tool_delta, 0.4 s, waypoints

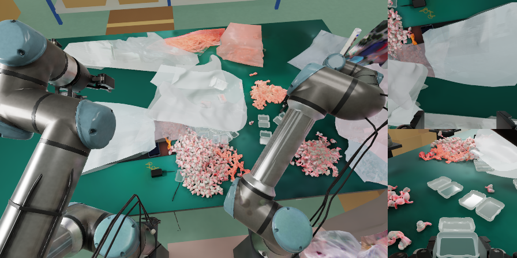R 440 907 678, -65 57 -50, -61 0 80, 54. L -303 498 476, -2 87 49, -100 -1 -2, 87. Camera 934, -1 83 55, 100 2 0

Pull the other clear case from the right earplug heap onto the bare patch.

R493500506500500500465 L500500500500500500501
